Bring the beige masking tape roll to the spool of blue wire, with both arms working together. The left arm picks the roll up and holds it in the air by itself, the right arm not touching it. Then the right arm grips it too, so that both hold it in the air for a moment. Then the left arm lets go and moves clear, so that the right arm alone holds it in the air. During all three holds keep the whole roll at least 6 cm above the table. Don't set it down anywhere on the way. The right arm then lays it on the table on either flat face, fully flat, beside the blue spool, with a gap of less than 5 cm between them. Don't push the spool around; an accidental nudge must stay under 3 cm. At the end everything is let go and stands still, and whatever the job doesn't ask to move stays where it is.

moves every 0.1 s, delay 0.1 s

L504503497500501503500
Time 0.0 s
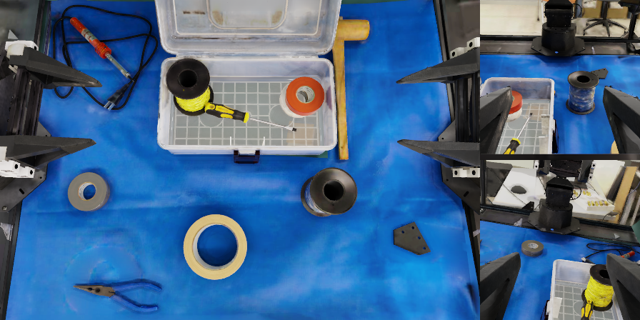C578 R544595283400497501501483599063 L458599285600504499499497400063

L508507494500502507500
L516512487501505512500
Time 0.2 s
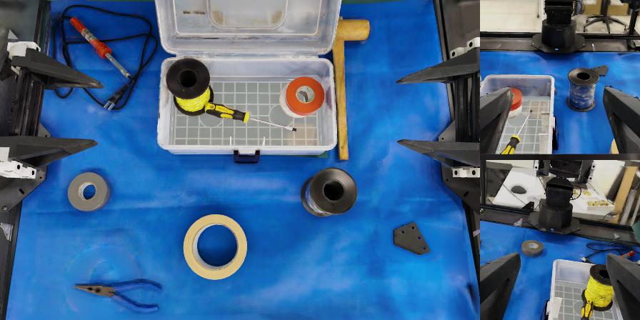C578 R544595283400497501501483599063 L458601285600507499499497400063

L522511480501507515500
L525513476502508518500
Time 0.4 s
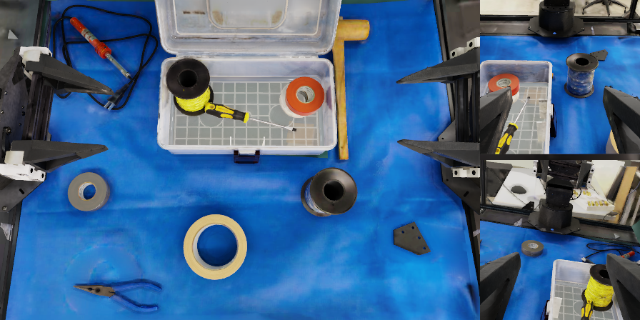C578 R544595283400497501501483599063 L462605283598519496496497400063

L525513477502508518500
L524514477502507518500
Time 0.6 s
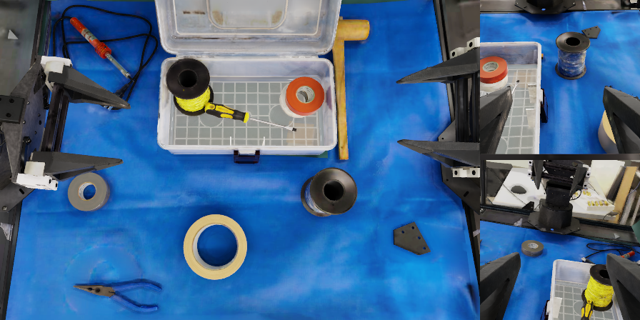C578 R544595283400497501501483599063 L465608280596528493493498400063

L524515478503507518500
L524514478503507518500
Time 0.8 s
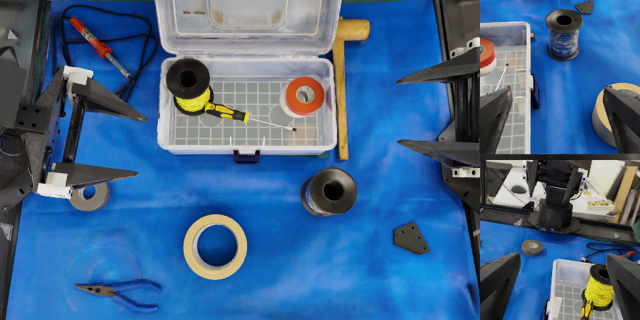C578 R544595283400497501501483599063 L470613276590543489489499401063

L523514478503506518500
L522515479503505518500
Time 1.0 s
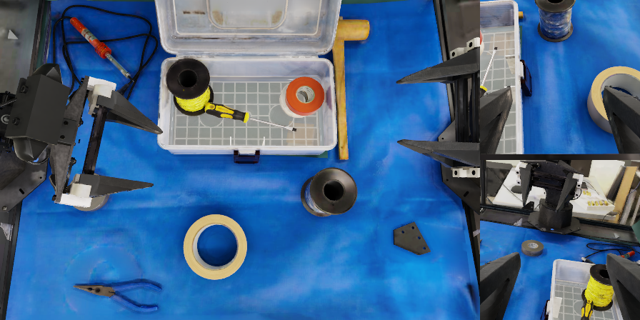C578 R544595283400497501501483599063 L473617274585552488487499401063

L521514478503506518500
L521514479504505518500
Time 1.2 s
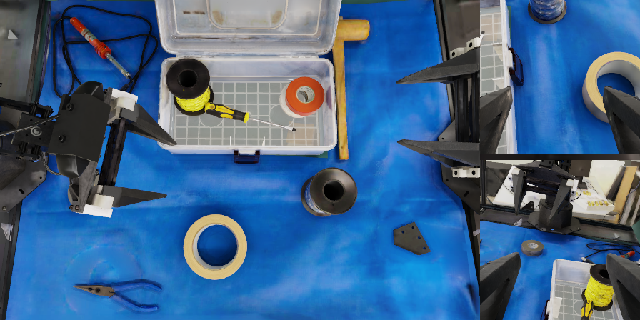C578 R544595283400497501501483599063 L476621271577563487484499401063

L520515480504505518500
L520515480504505518500
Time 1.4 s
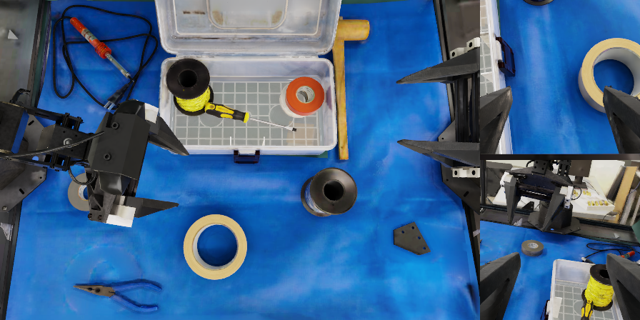C578 R544595283400497501501483599063 L480627268565575487482500402063

L519515481504505517500
L518515481504505517500
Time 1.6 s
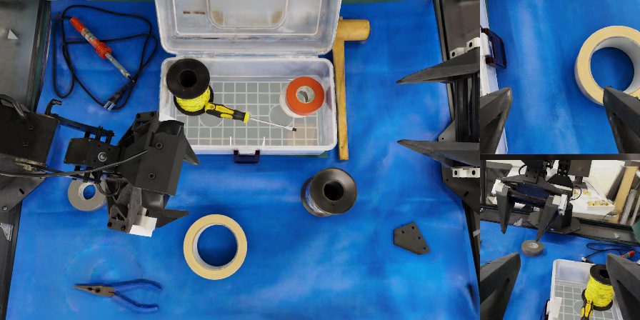C578 R544595283400497501501483599063 L483631266555583489480500402063

L517515481504505516500
L512506485502503510500
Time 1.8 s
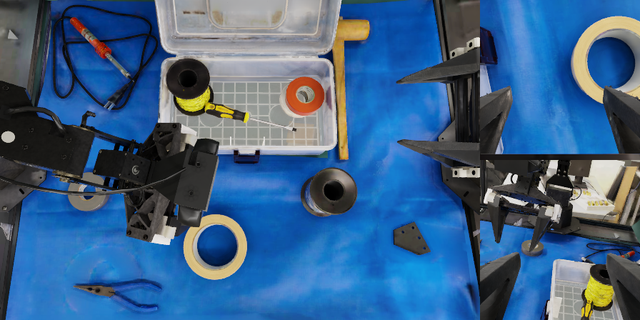C578 R544595283400497501501483599063 L486635264547588490478500402063

L510502487502503508500
L510501487502503507500
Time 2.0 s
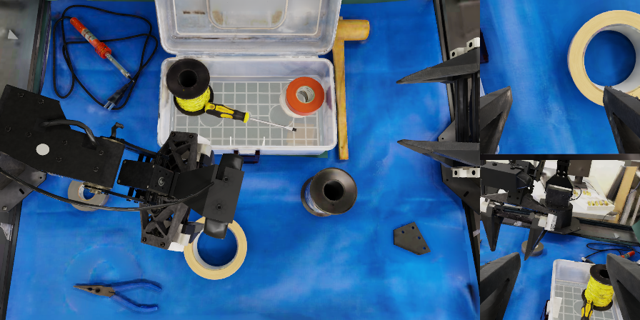C578 R544595283400497501501483599063 L487638262539592491477500403063

L510501488502502507500
L509500488502502506500
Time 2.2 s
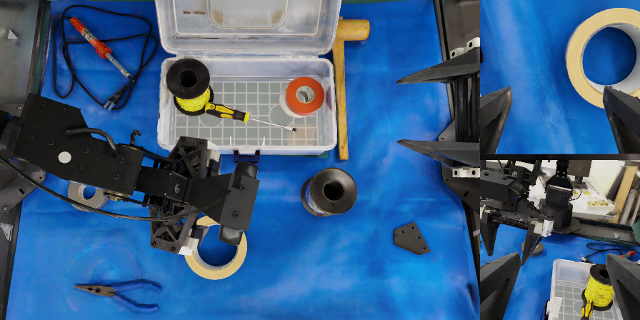C578 R544595283400497501501483599063 L489641261531595492476500403063

L508496489501502504500
L507494490500502503500
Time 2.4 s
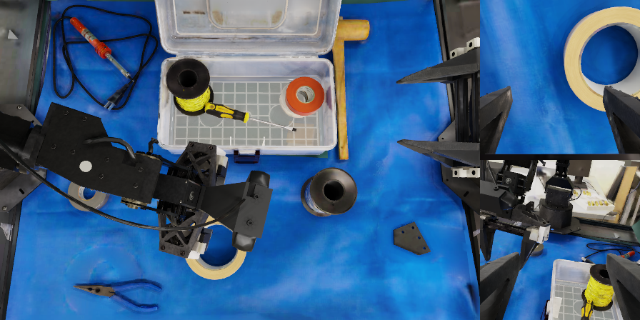C578 R544595283400497501501483599063 L490643260527596494475501403063

L507493491500502502500
L506493491500502501500
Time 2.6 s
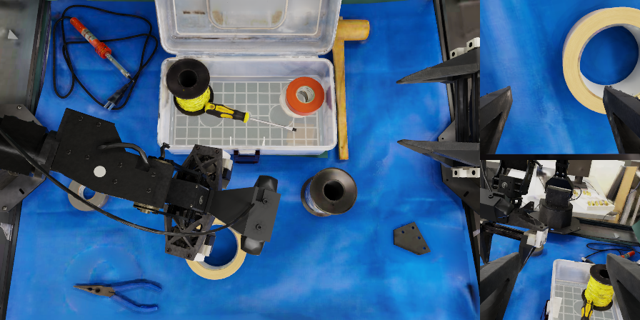C578 R544595283400497501501483599063 L491645260523597494475500403063

L506493491500502501500
L505492491500502501500
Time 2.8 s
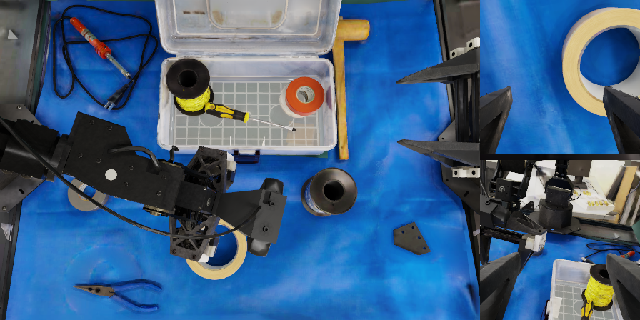C578 R544595283400497501501483599063 L491646259521598495475500403063

L504490491
L503487493
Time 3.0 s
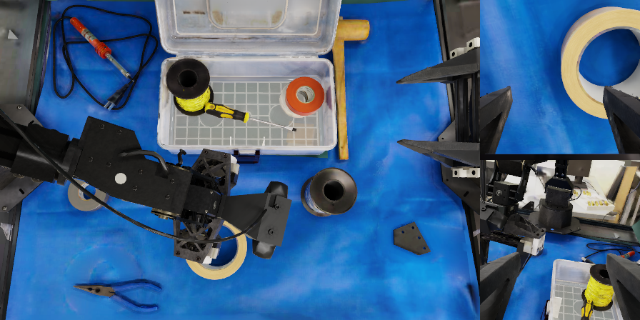C578 R544595283400497501501483599063 L491647259519598496475500403063

L503486492499502496500
L503486493499502496500
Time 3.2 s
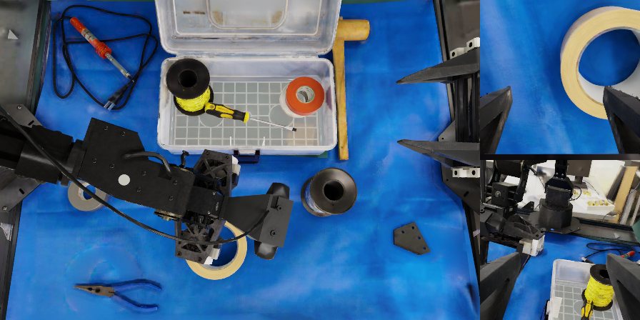C578 R544595283400497501501483599063 L491647259518598496475500403063

L502487493499502497500
L503487495499501496500
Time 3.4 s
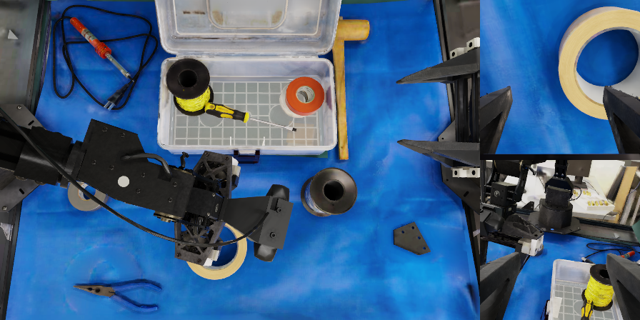C578 R544595283400497501501483599063 L492646258518598495474500403063

L502488497499500497500
L502491499
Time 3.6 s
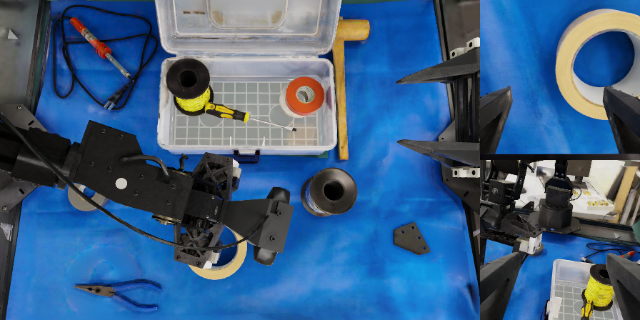C578 R544595283400497501501483599063 L492645258519598495474500404063

L501495500
L500498500
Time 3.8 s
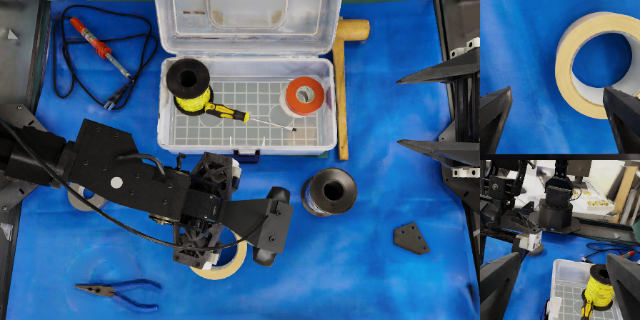C578 R544595283400497501501483599063 L492644257521598495473500404063

hold
hold
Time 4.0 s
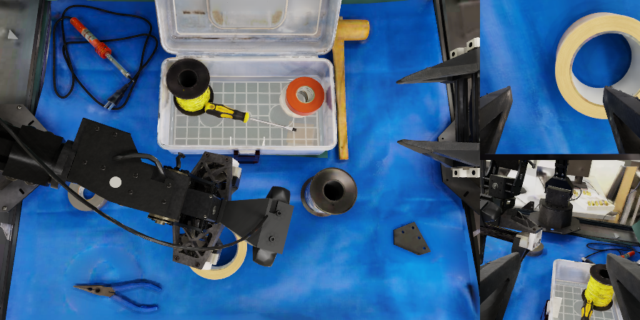C578 R544595283400497501501483599063 L492644257521598495473500404063

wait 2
L500506499501501504500
L500513498502501508500
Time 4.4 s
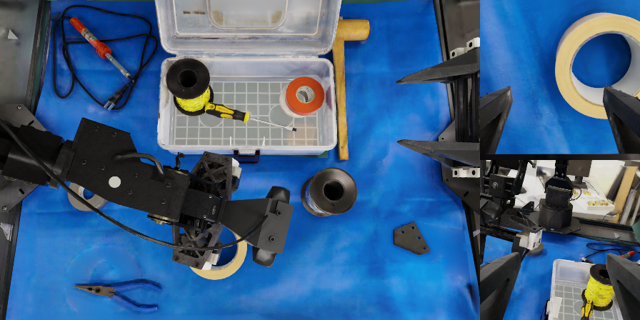C578 R544595283400497501501483599063 L492643257521598495473500404063

L499527497504501515500
L497539497506501520500
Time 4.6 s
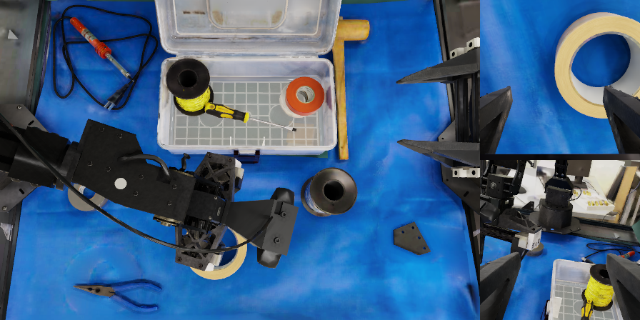C578 R544595283400497501501483599063 L493645257514599496473500404063

L496531497505501515500
L497528498503501509500
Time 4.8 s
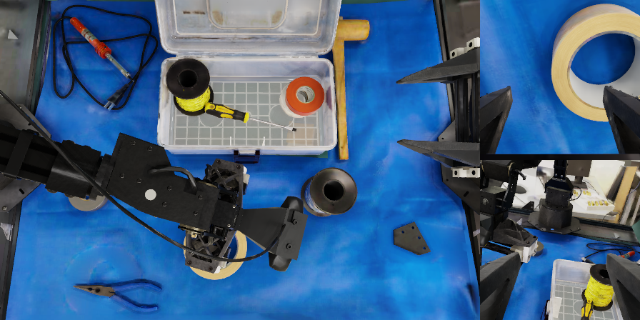C578 R544595283400497501501483599063 L492651256504600499473500404063

L498527500502500506500
L498529501502500505500
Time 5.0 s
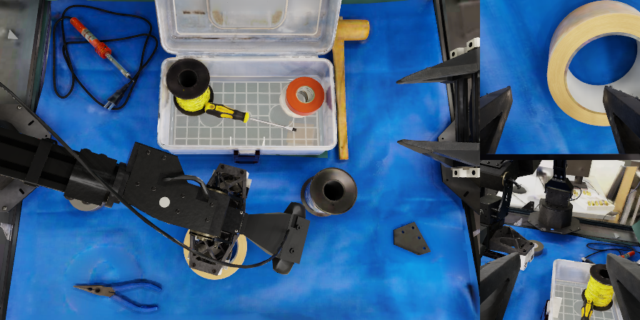C578 R544595283400497501501483599063 L492653256502600499472500404063

L499526501501500504500
L499523501501500503500
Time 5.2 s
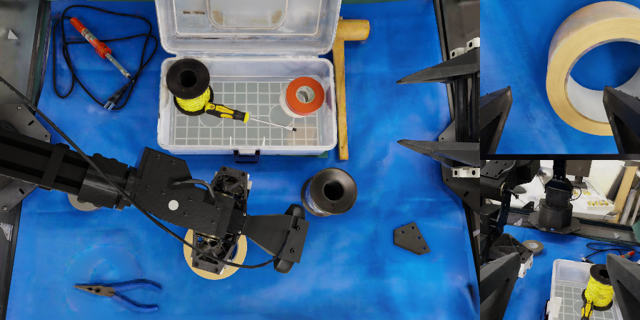C578 R544595283400497501501483599063 L492657256500600500472500404063

L498518501
L497516501
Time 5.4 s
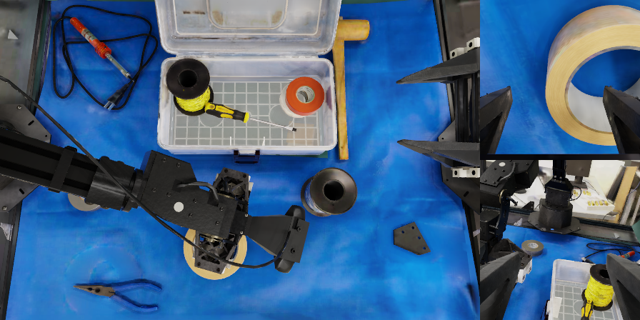C578 R544595283400497501501483599063 L493659256500600500472500404063

L497516501
L495517501501500503500
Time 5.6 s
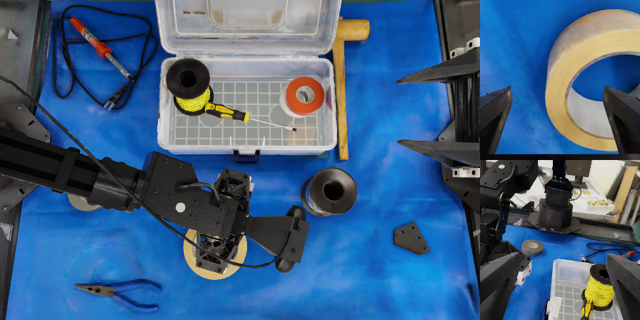C578 R544595283400497501501483599063 L493660256501600500472500404063

L494518502501500503500
L494519502501500503500
